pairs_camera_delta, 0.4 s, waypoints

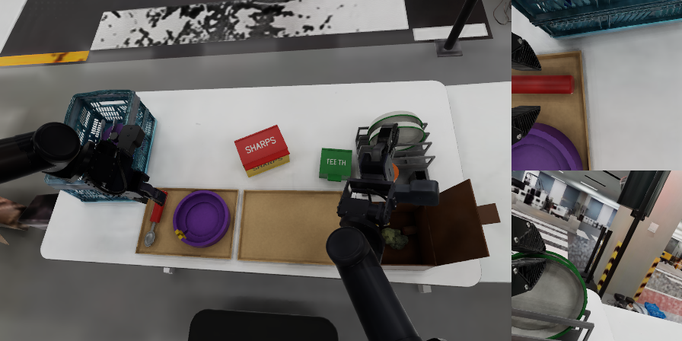R 331 -98 774, 44 -75 49, 43 66 62, 5. L -288 82 892, 17 40 90, 97 9 -22, 42. Camera 858, -16 -41 -90

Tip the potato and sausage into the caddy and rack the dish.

R: position x=+1 y=+1 z=+3 rotation rx=-0.2 ry=+0.0 rz=+0.1 grip=+23 | L: position x=+0 y=+1 z=+7 rotation rx=+0.0 ry=+0.1 rz=+0.1 grip=+1
